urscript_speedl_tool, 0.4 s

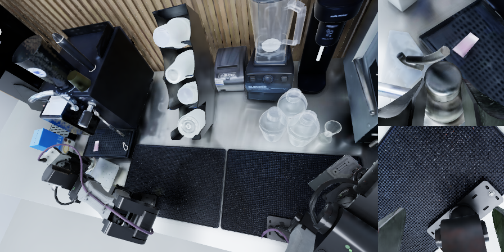R 183 574 55, 41 83 37, 57 8 -82, 87. L -717 653 243, -67 31 67, 70 -2 71, 35. Camera 810, -28 85 44, 95 32 0

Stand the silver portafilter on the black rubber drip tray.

speedl(in_tool([0.000, 0.000, 0.000, 0.00, 0.00, 0.00]), a=5) # right
rq_move(0) # right
speedl(in_tool([-0.093, 0.082, -0.020, -1.15, -0.15, 0.26]), a=5) # left
rq_move(205) # left
